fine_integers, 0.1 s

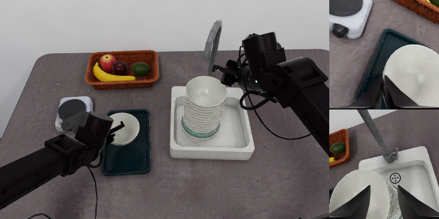R 376 -196 296, 72 10 -68, -15 -94 -30, 32. L 328 188 120, 73 4 -69, 33 -90 29, 2. Camera -116 4 781, 63 -2 -78, -3 -100 -1
37634,-19570,29580,-26692,3837,-11211,3241,32822,18790,11978,26853,6488,11738,240

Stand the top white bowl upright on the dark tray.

37631,-19542,29569,-26688,3838,-11211,3150,32836,18718,11894,26796,6526,11757,0
